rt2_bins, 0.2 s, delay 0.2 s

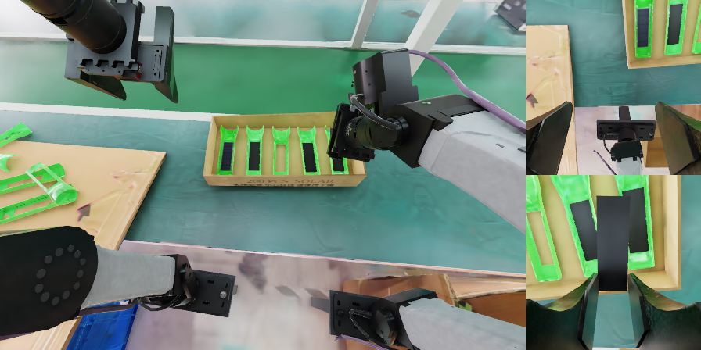R 325 -97 139, 60 7 -80, -3 -99 -11, 30. L 277 258 312, 44 1 -90, 3 -100 0, 87. Camera 23 28 549, 46 8 -88, 13 -99 -2

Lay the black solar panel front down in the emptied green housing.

0 127 143 126 127 129 133 187 128 128 128 128 128 128 0
